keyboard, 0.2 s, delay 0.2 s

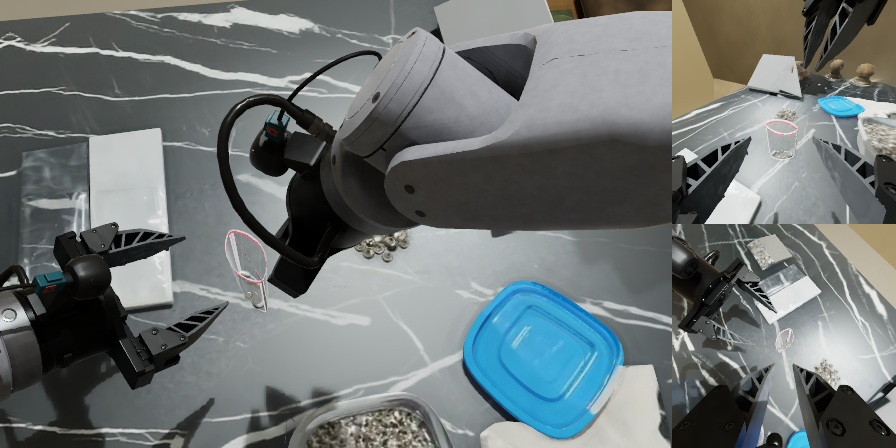R -36 684 329, -38 91 19, 44 0 90, 20. L -121 760 323, 76 40 51, 56 0 -83, 73. Camera 859, 0 90 44, 100 0 0

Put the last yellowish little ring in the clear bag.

esc
